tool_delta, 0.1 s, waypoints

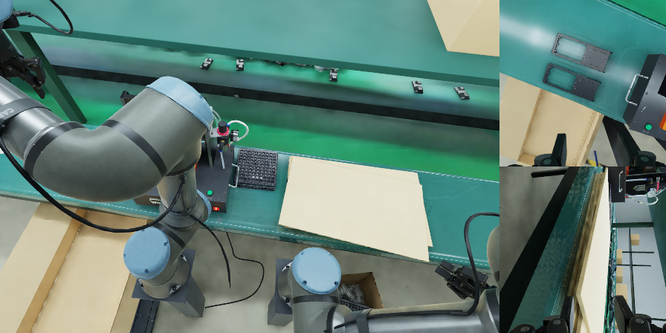R 612 874 225, -67 21 71, -14 -98 16, 40. L -544 507 550, 0 100 0, 97 0 26, 49. Camera 930, 2 83 56, 100 -3 0

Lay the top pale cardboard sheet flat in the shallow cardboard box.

R503484513482500500499 L500499500500500501500
